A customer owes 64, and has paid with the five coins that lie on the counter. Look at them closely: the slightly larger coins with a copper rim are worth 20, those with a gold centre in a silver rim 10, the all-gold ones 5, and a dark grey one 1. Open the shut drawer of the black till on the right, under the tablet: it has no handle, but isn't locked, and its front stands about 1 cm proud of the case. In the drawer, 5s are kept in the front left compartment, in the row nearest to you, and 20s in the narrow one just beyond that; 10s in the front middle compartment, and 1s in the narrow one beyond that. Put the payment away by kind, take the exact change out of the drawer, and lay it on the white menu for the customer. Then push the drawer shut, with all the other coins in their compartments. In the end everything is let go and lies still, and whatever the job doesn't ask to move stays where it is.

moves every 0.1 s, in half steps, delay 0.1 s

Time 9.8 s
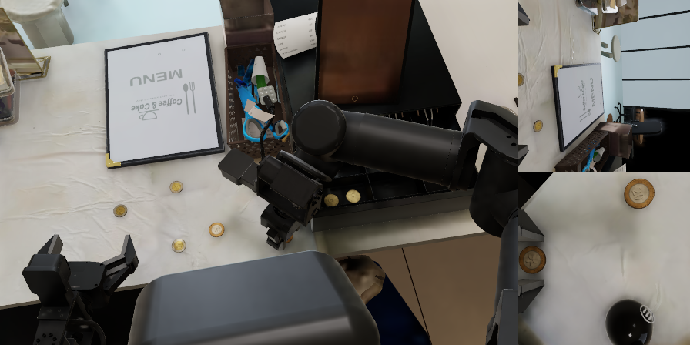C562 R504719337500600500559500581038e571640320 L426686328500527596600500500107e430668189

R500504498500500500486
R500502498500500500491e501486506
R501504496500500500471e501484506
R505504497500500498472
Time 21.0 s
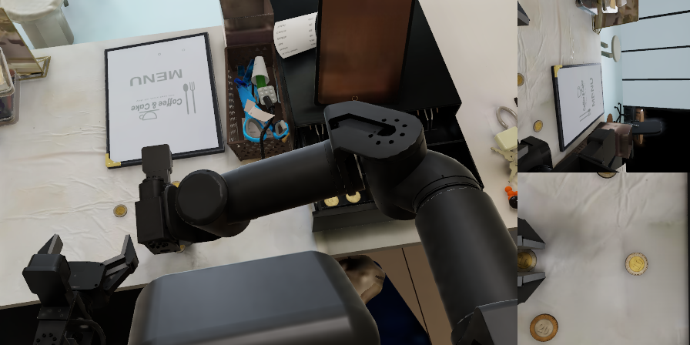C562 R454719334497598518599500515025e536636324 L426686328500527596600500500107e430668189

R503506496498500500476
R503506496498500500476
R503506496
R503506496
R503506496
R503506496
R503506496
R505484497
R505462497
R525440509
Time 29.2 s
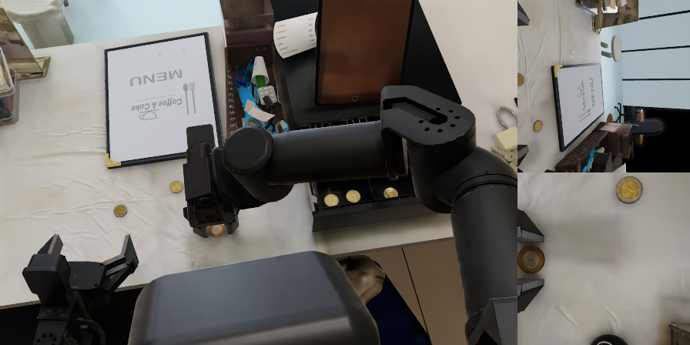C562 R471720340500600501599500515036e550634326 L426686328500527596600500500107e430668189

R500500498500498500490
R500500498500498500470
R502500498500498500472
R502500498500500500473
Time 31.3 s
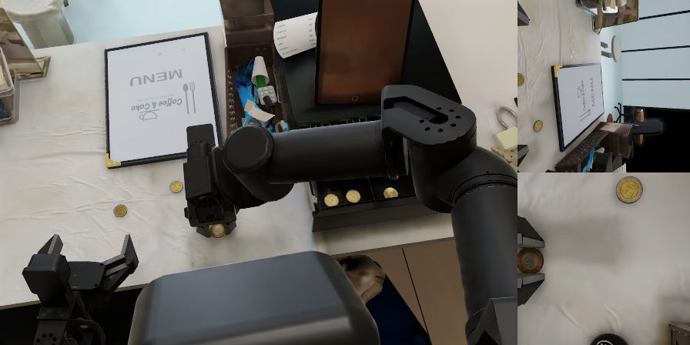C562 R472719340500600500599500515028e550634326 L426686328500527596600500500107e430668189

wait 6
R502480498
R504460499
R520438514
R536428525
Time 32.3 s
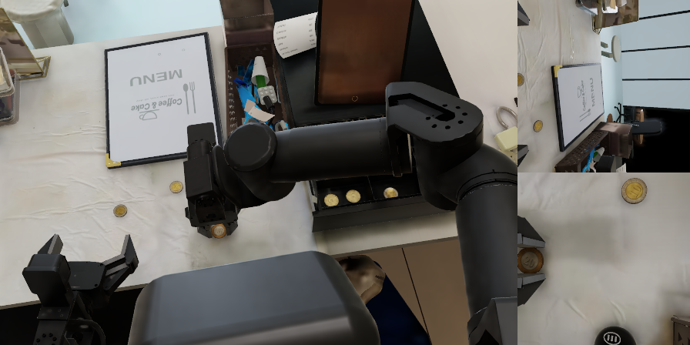C562 R473715339501600499599499515028e553632326 L426686328500527596600500500107e430668189

R553424532
R559422531
R565424534
R569426537
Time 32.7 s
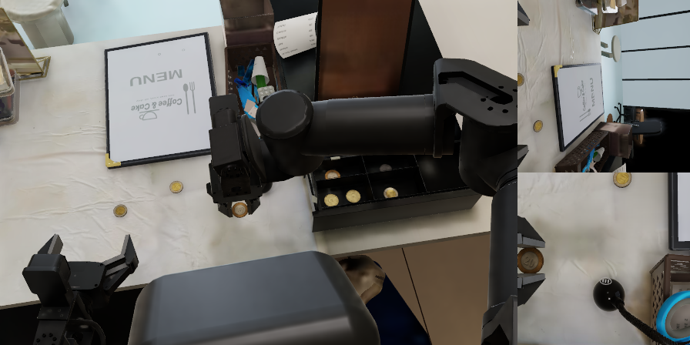C562 R485702344501600499599499515028e565625327 L426686328500527596600500500107e430668189

R576438540
R584448543
R596464545
R603474549
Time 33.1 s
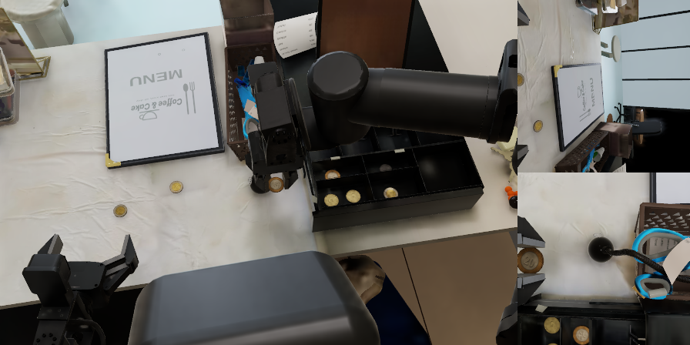C562 R501691351501600499599499516028e578618324 L426686328500527596600500500107e430668189

R611486552
R614492555
R594504543
R569514533
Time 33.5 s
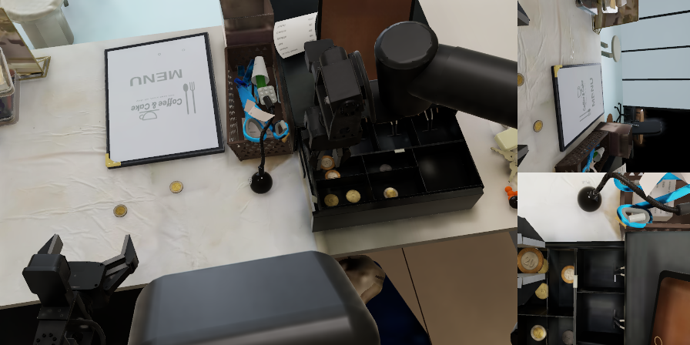C562 R523690360500600500599500515028e589615319 L426686328500527596600500500107e430668189

R532532516
R511544506
R498530498
R498508500
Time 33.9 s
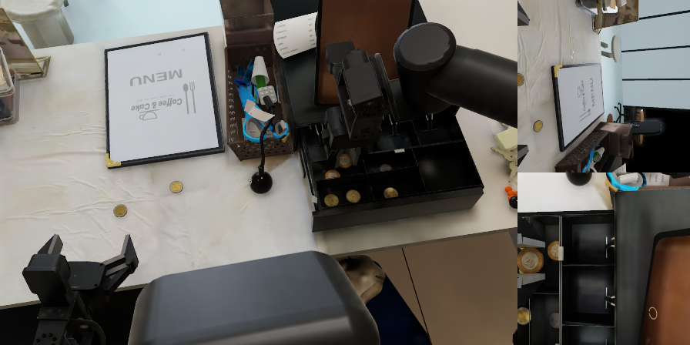C562 R530696363500600500599500515028e591617317 L426686328500527596600500500107e430668189

R497498504
R499496504
R500496502
R498496502
R498496502
R500496502
R500496502
R499496504
R497496504
R498496502
R498496502
R498496502
R500496502
R500496502
R498496502
R497496504
R499496504
R500496502
R498496502
R498496502
R498496502
R498496502
R499496504
R499504504
R499512504
R498520502
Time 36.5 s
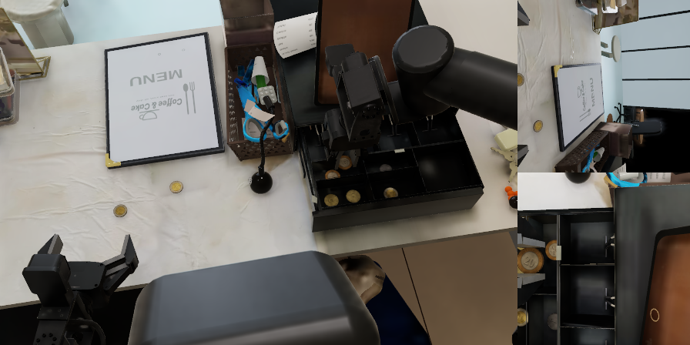C562 R530697363500600500599500515028e591618317 L426686328500527596600500500107e430668189

R500526502
R500532502
R500536500
R500538498
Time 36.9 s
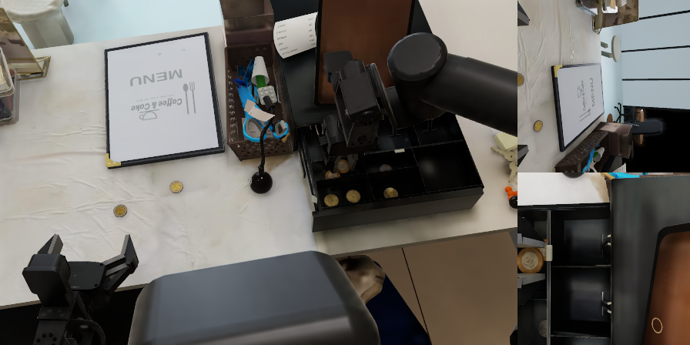C562 R530702364500600501599500515028e590620318 L426686328500527596600500500107e430668189

R500538498
R500522498
R500508498
hold
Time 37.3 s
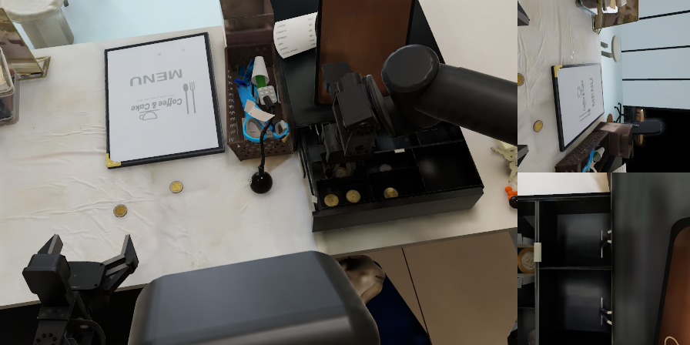C562 R530708363500600500599500515028e588622318 L426686328500527596600500500107e430668189

hold
R500500502500500500514
R500500500500500500512
R500498500500500500510
hold
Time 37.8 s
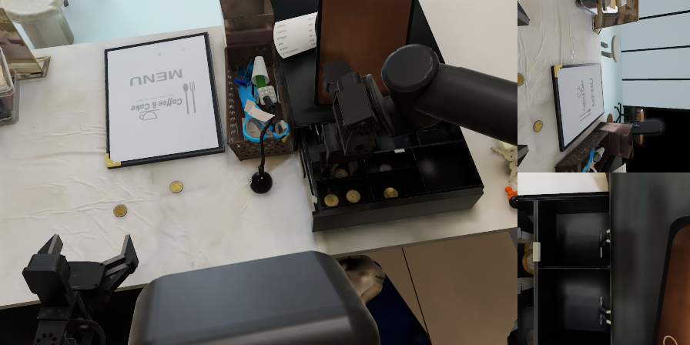C562 R530708364500600500599500515037e588622318 L426686328500527596600500500107e430668189

R500474500
R500450500
R499432504
R499430506
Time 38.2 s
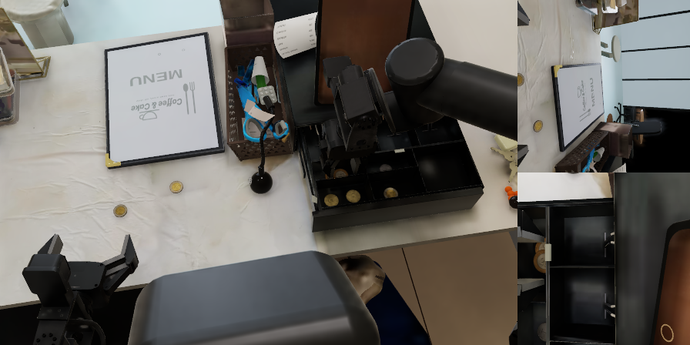C562 R530702363501600499599499514038e589620318 L426686328500527596600500500107e430668189

R479436506506496503500
R459442505510494502500
R412464503520490504500
R374486502529484507500
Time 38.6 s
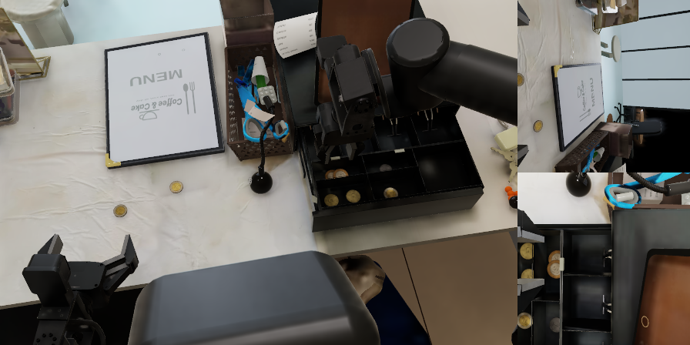C562 R524691364500600505599499516038e589616319 L426686328500527596600500500107e430668189

R357496493529480509500
R359498491527482509500
R363502492525484509500
R367508493523484508500
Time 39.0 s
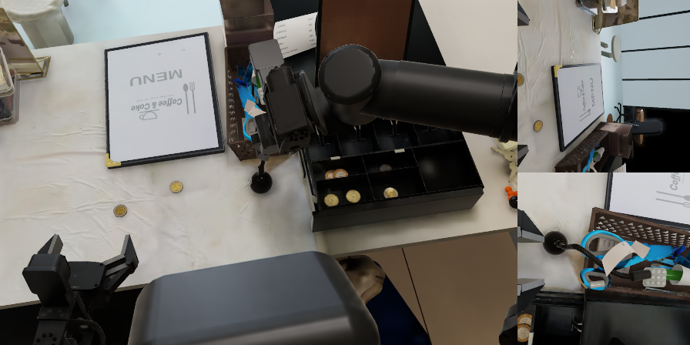C562 R496690365493596526596499527038e577619324 L426686328500527596600500500107e430668189

R377522492521486508500e420542516
R383532493517490507500e419548510
R394546491511492506500
R399550494511492506500
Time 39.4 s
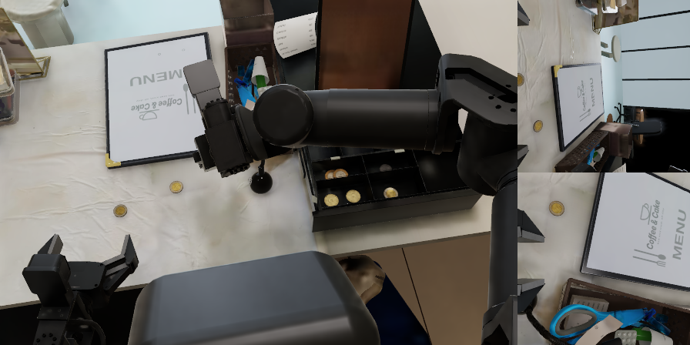C562 R471694365485591540593500536038e561626327 L426686328500527596600500500107e430668189

R407558496509494504500
R410562494508496501500
R442560496e440546481
R472560497502498500500e467546480
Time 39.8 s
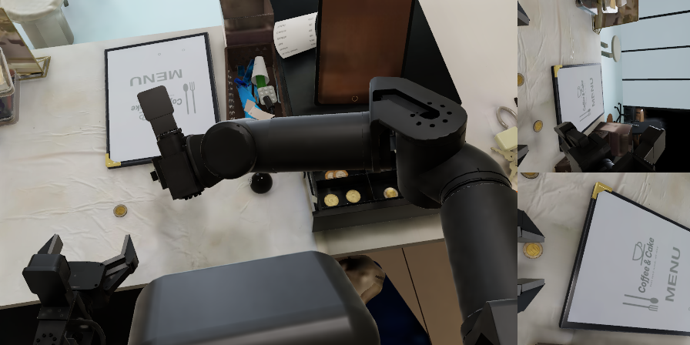C562 R452705364481587546592500540038e545633326 L426686328500527596600500500107e430668189

R492538499
R499512496
R500498500
hold
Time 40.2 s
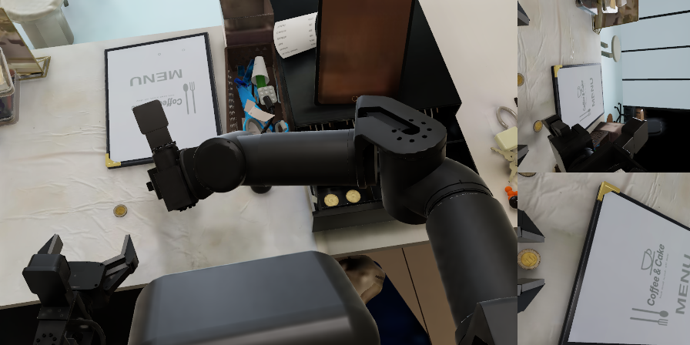C562 R450712364480587546592500540038e541638324 L426686328500527596600500500107e430668189

R500510502
R498520502
R500526500
R500528500
R500522500
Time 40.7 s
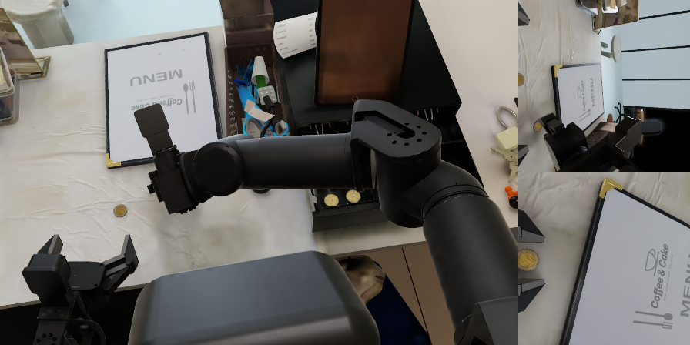C562 R450715364480586546591500540038e540639323 L426686328500527596600500500107e430668189

R500516498
R500510500
R500508500
R500504500500500500489e501514494
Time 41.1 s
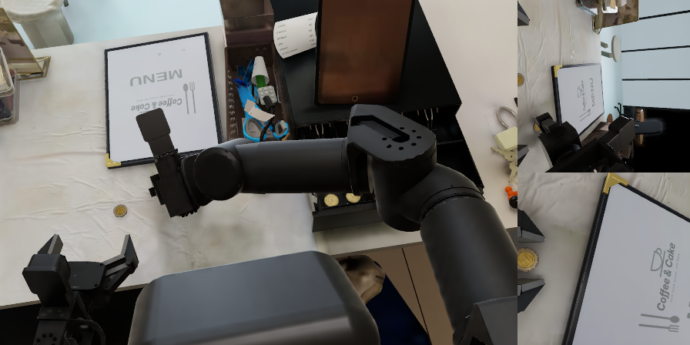C562 R450718364480587546592500540038e539640322 L426686328500527596600500500107e430668189

R500502498500500500489e501514494
R500504498498502500485
R502504498498500500491
R503504496498500500474
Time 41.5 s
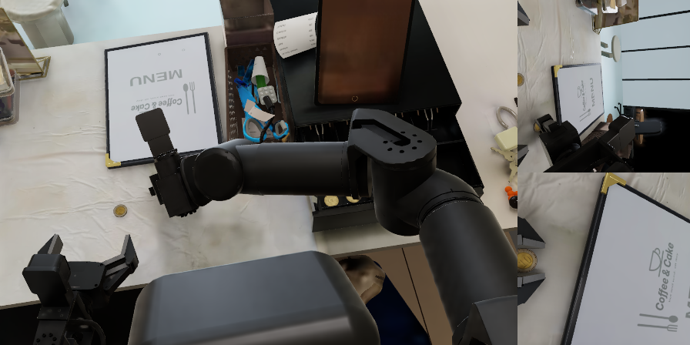C562 R449718365480586546592500540026e539642322 L426686328500527596600500500107e430668189

R503504496498500500475
R503506496498500500476
R503506496498500500476
R503504496
R503504496
R503506496
R503506496
R503504496
R503504496
R503484496
R505462497
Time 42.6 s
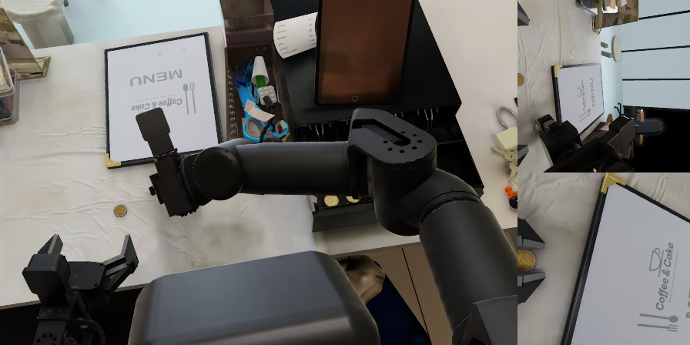C562 R450718364480587546592500540025e540641322 L426686328500527596600500500107e430668189

R526440501
R550430503500504500490
R569430502
R571426499500504500490e583488503
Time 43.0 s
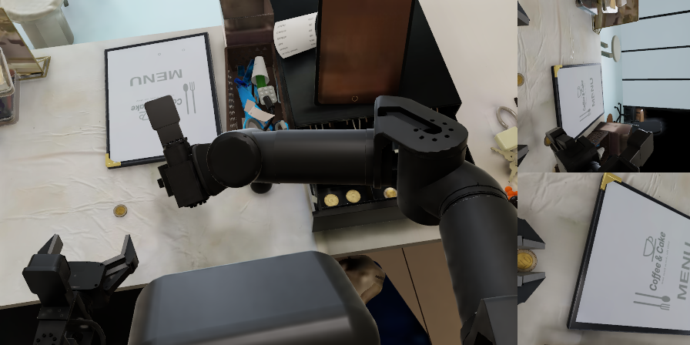C562 R457707363482587545592500538025e549638324 L426686328500527596600500500107e430668189

R582430498500506500490e586490497
R582438494498506502490
R594452494498506500490
R600458498498506500490
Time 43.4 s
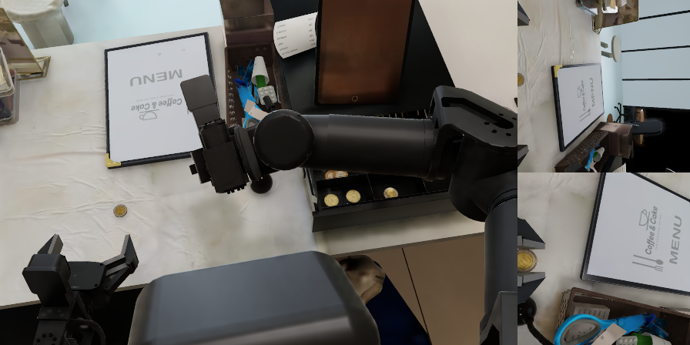C562 R474695362484588544594500534025e566635323 L426686328500527596600500500107e430668189

R611472495498508500490
R619478495498508500490
R625490492498508500490
R627496492498510500490
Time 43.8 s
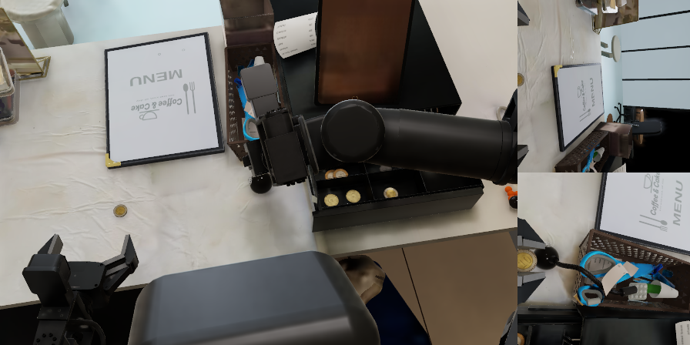C562 R497690361487589544596500529025e586631317 L426686328500527596600500500107e430668189

R632500491496510497490
R632498491496510497490
R632498491496510499490
R630498491496510499490
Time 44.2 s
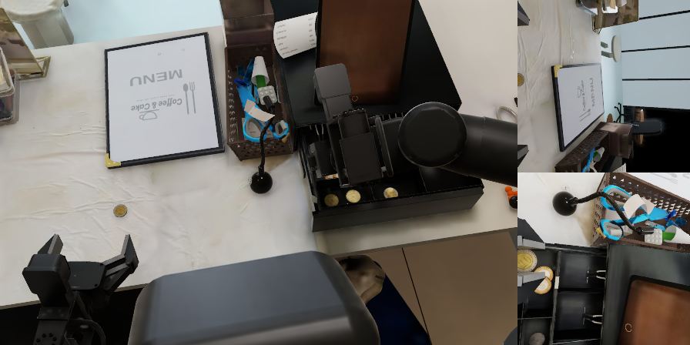C562 R524690359490590542597500523025e605625303 L426686328500527596600500500107e430668189

R632498491496510497490
R632498491498510498490e554470416
R598510495498508500490e536482437
R566524495
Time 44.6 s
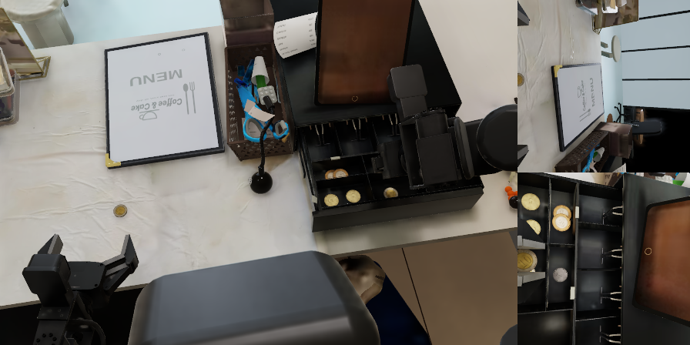C562 R549690358493591541599500516025e617619288 L426686328500527596600500500107e430668189

R531536495
R514544499
R501550496
R499550496
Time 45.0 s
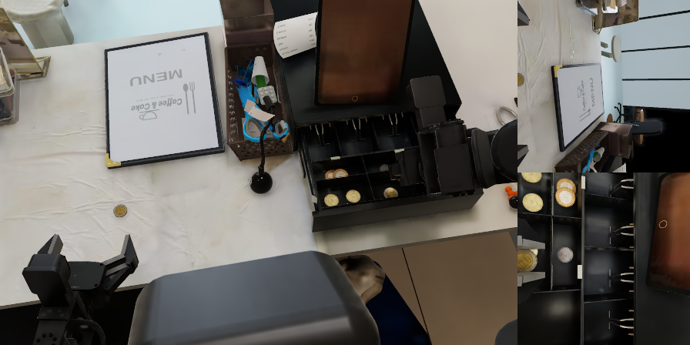C562 R555697358493591541599500515025e619619284 L426686328500527596600500500107e430668189

R501550496
R501550496
R501530496
R501510496
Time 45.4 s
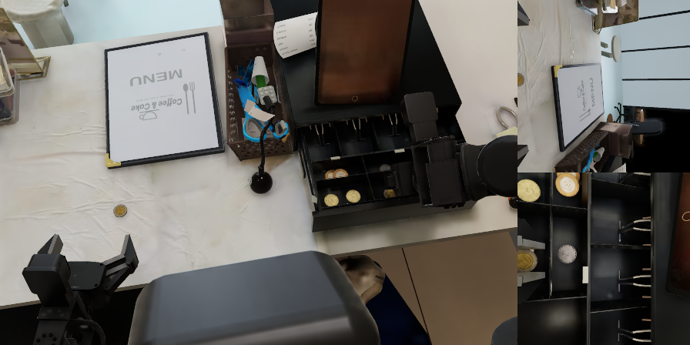C562 R555706357493591540599500515025e618622286 L426686328500527596600500500107e430668189

hold
hold
R500500500500500500514
R500500500500500500512
R500498500500500500510 Le462490499
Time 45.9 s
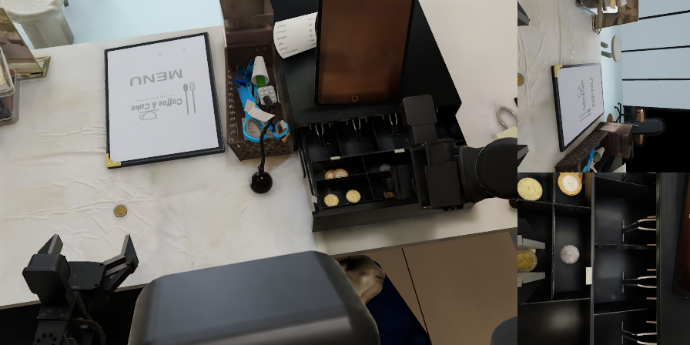C562 R555707357494591540599500515030e618622286 L426686328500527596600500500107e429668189

Le451488499
R500474500 L502504498
R500450500 L502504498
R501434508
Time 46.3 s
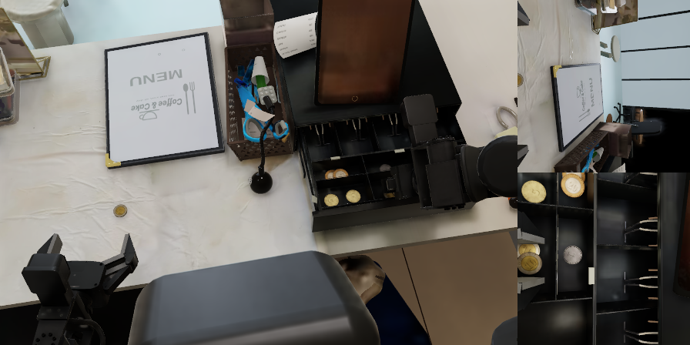C562 R555704356494592539599500515035e618621285 L426686328500527596600500500107e423667189

R501432506 Le471492501
R479438504506496499500 L494500497e465488500
R457446504508490499500 L492500497
R409470498509478504500 L479500494
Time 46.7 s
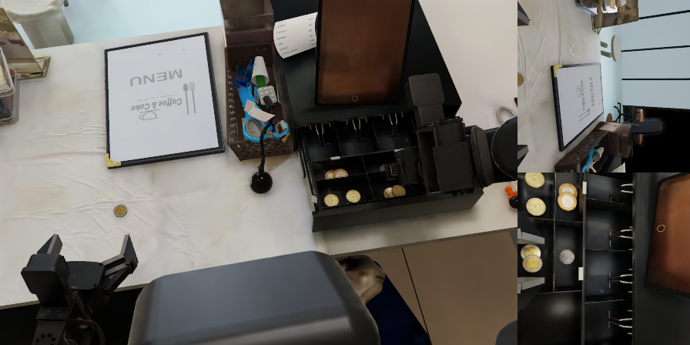C562 R553692357494591541599499517035e618619285 L426686327500527596600499500107e419666189

R376486498515472505500 L471498491
R361496492515470505500 L462498487
R364500488513468506500 L458498484
R364502488511468506500e443560555 L452498483e480476484
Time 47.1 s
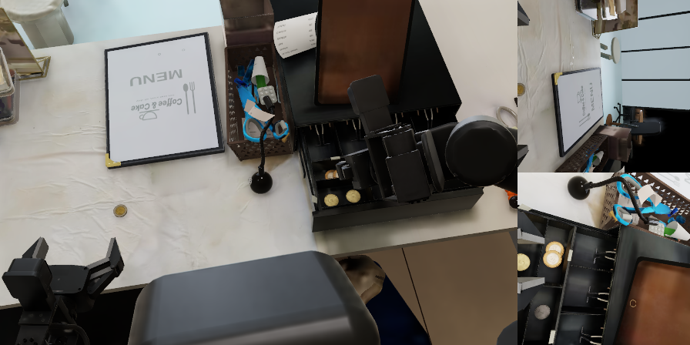C562 R529689357483586548594499535035e612624295 L420685326500527596600499500107e418663187

R364500488511470506500e436564552 L448496483e480476484
R364500490512470510500 L450496483
R365500492512470510500 L452496483
R368502491511470508500 L458498486
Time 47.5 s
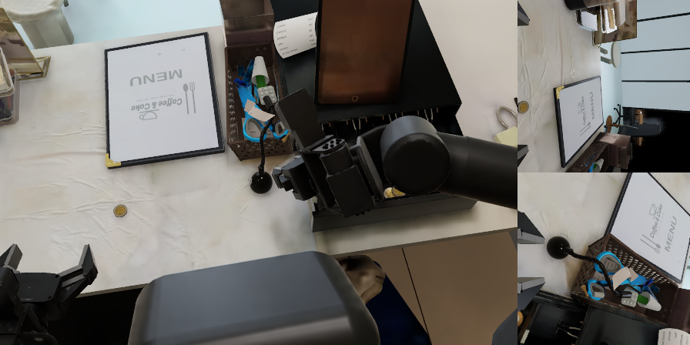C562 R501689355467580550583500555035e599635306 L410684322501527596600499500107e416659184

R366500490511470508500 L464498487
R367498493510470510500e415542534 L475498491
R368498491510470510500e412542525 L483500495
R373506492508472512500 L492500497
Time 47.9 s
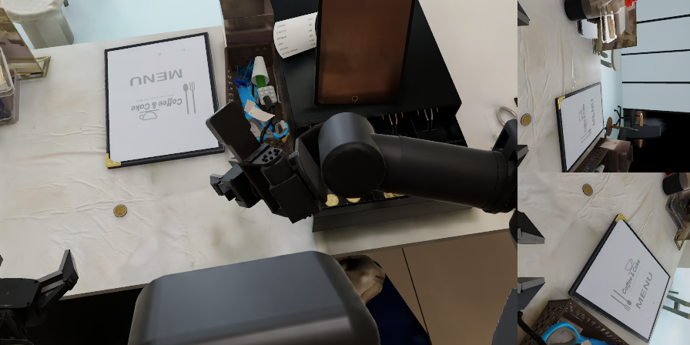C562 R473689354451573548569499572035e582642314 L404684320500527596600500500107e415657183

R375510492506474511500
R388524492505478507500
R391528495507480507500
R399540494505484507500e419532496
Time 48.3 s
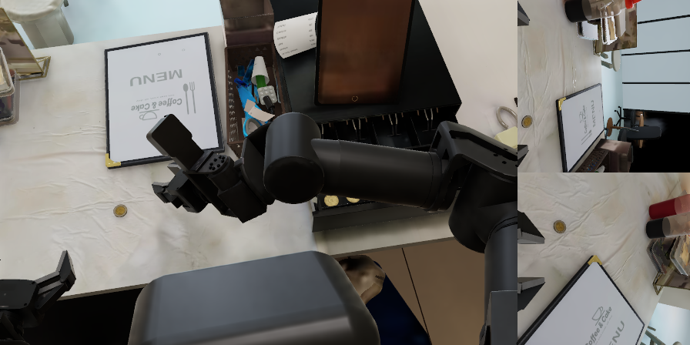C562 R448692352437566541555500584035e565648318 L404684320500527596600500500107e415657183

R406548493503488505500e419534488
R410558490499490504500
R414560493501490504500
R446560494500494502500
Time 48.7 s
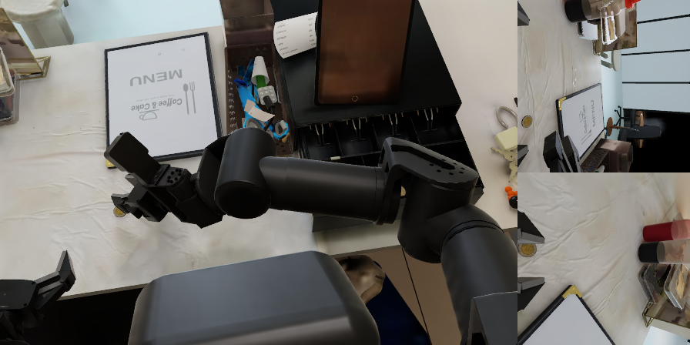C562 R428701351430562536546500589035e549653316 L404684320500527596600500500107e415657183

R474560495
R492536501
R499514496
hold
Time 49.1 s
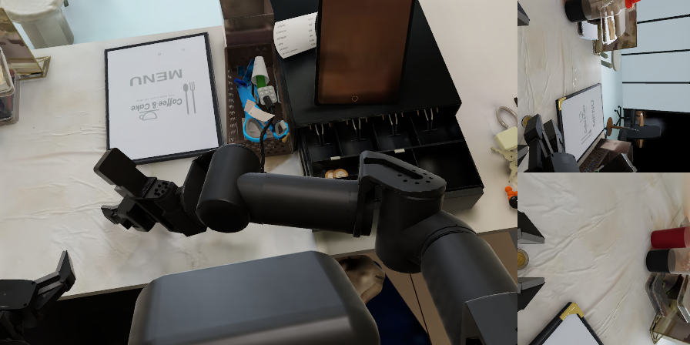C562 R423710351430562535545500589036e542655314 L404684320500527596600500500107e415657183

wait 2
R500510500
R500522500
R500530498
R499530496
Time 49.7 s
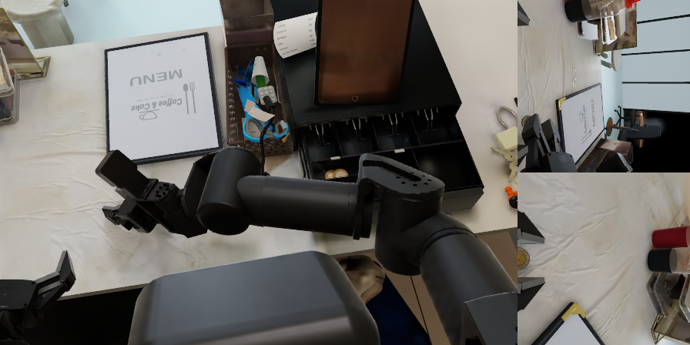C562 R423713351429562535545500589036e542656313 L404684320500527596600500500107e415657183

R498522498
R500516498
R498510498
R498510498
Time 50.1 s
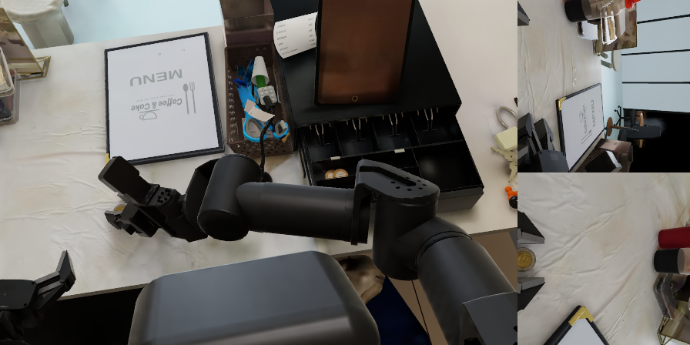C562 R423717351430562535545500589036e541657312 L404684320500527596600500500107e415657183

R498508498500498500492
R500506498500498500492
R502506498500500498487
R502506498500500498491
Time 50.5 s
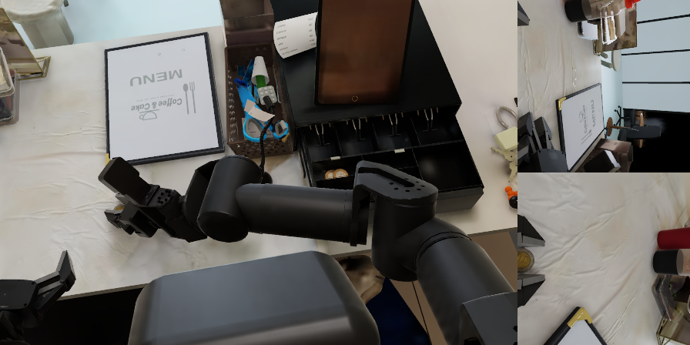C562 R422717351429561535544500590028e541657312 L404684320500527596600500500107e415657183

R503506496498500498474
R503508496498500498475
R503508496500500498476
R503508496500498498476
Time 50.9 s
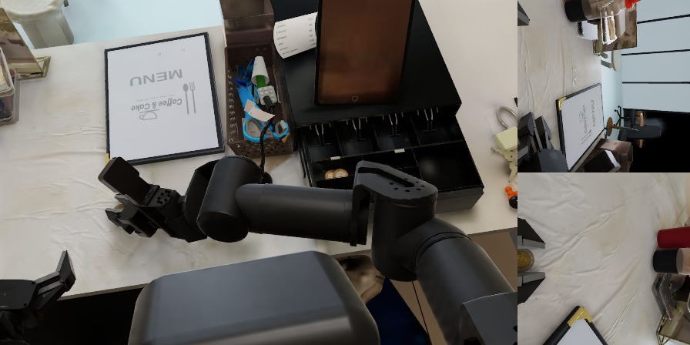C562 R422717351429561535545500589025e541657312 L404684320500527596600500500107e415657183

R503508496
R503508496
R505508497
R504508499
R502506498
R504506499
R506486499
R507464497
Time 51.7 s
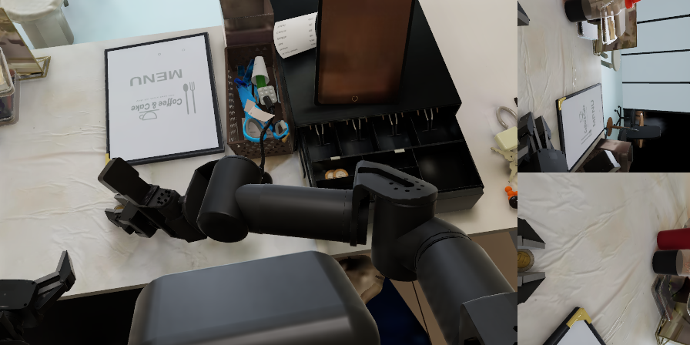C562 R422717350429561535544500590025e541657312 L404684320500527596600500500107e415657183

R530440505498508498490
R551424511500514500490
R569420512500514500490
R578422508498516498490
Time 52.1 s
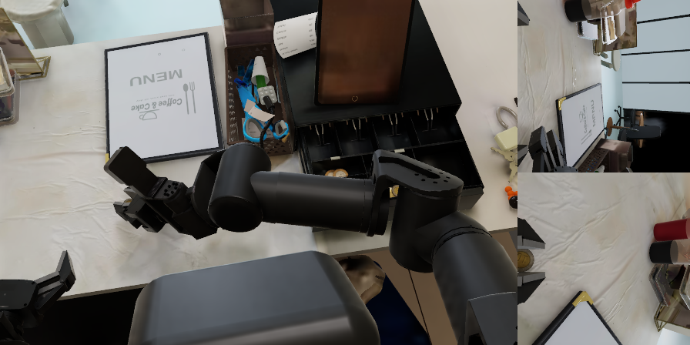C562 R431707350433564538550500587025e549655314 L404684320500527596600500500107e415657183

R583424511500518498490
R586432509500518498490
R598448509496520497490e569510480
R606458509496522497490e570514470
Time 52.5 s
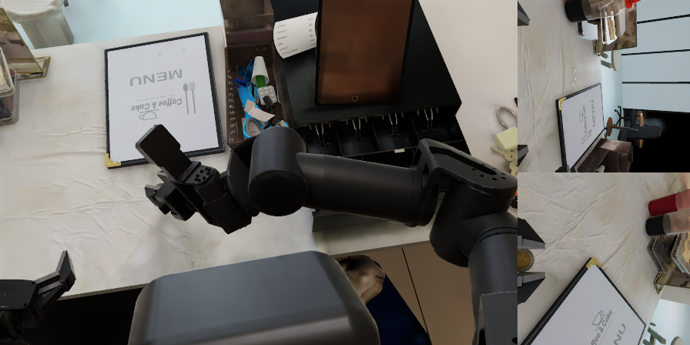C562 R449694352441567546561499579025e564653315 L404684320500527596600500500107e415657183

R616474509496524497490
R623486508495526495490
R630494509495528495490
R632494509496528497490
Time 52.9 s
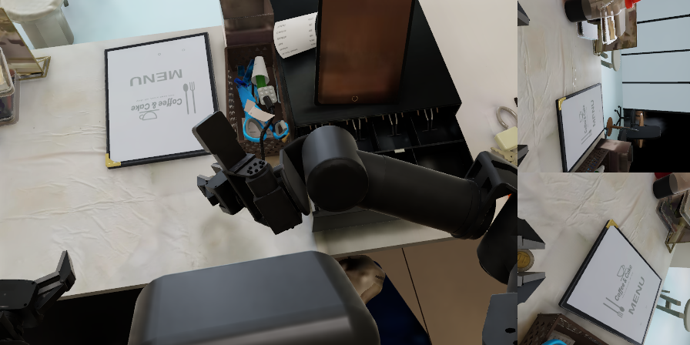C562 R474690353452570553574500567025e580653308 L404684320500527596600500500107e415657183

R635496508494528497490e585492442
R635498508493528495490e580486439
R635498508493528495490
R634496510494528497490
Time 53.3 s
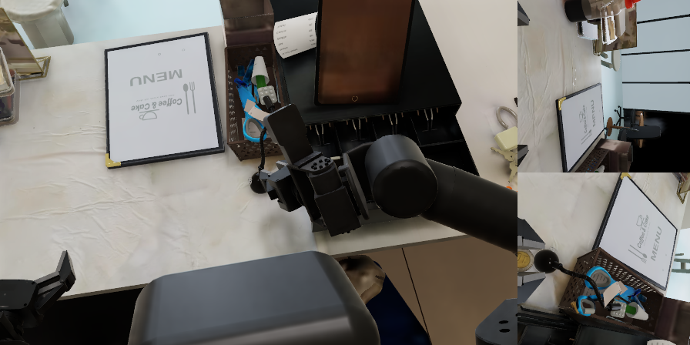C562 R501690354466575557586500551025e598650297 L404684320500527596600500500107e415657183

R637498508494528497490
R637500506495528495490
R637498506495528495490e564428438
R635498506492528497490e555416441
